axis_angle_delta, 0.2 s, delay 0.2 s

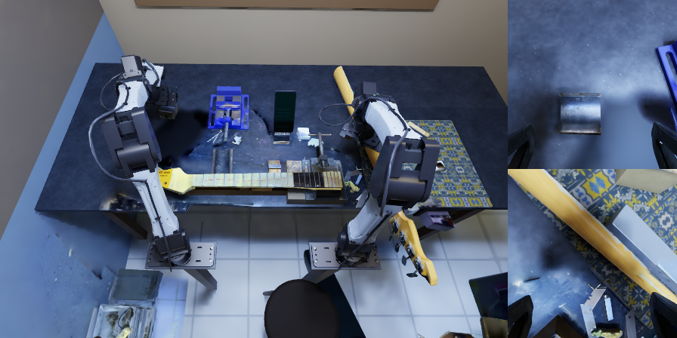R 350 -344 117, 16 -38 -91, -62 -76 20, 97. L 544 363 125, 63 -11 -77, -15 -99 2, 97. Camera -178 38 873, 49 -1 -87, 0 -100 1

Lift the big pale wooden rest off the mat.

right position: 1.9 -5.8 0.6; rotation: -0.68 -0.57 -0.46 10.1; gripper: 9.8
left position: -0.9 1.2 -1.5; rotation: 0.09 0.99 -0.12 11.6; gripper: 9.8
